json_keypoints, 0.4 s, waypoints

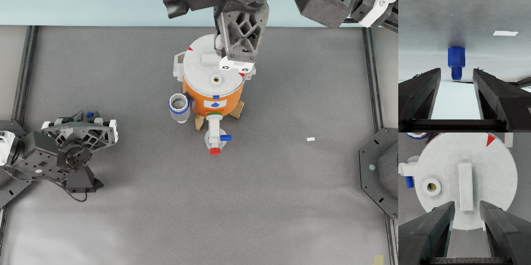R 165 -42 276, 1 24 -97, 100 2 1, 21. L 115 252 28, 71 6 -70, -6 100 2, 29. Camera -145 -12 810, 28 1 -96, 2 -100 0
{"right": {"points": [163.5, -71.0, 392.7, 144.0, -42.0, 276.1, 185.1, -41.2, 276.7]}, "left": {"points": [29.6, 245.5, 112.7, 113.2, 276.4, 28.9, 116.0, 228.0, 27.8]}}

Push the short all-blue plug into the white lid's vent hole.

{"right": {"points": [163.6, -71.1, 392.7, 144.6, -42.1, 276.1, 184.5, -41.2, 276.7]}, "left": {"points": [29.6, 245.6, 112.8, 114.1, 262.3, 28.6, 115.3, 242.3, 28.2]}}
